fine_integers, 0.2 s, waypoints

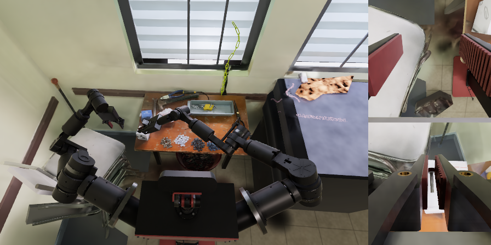R 461 318 115, 14 68 -72, 98 -21 -1, 7. L 455 451 166, 9 0 -100, -4 -100 0, 61. Camera -178 -2 1271, 52 3 -85, 3 -100 -1
46054,31751,11501,-19835,-15937,-7854,707,45521,45074,16608,31363,-590,1464,6137

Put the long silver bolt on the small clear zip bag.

46101,31784,11052,-19848,-15891,-7887,0,45520,45068,16603,31363,-589,1463,6224
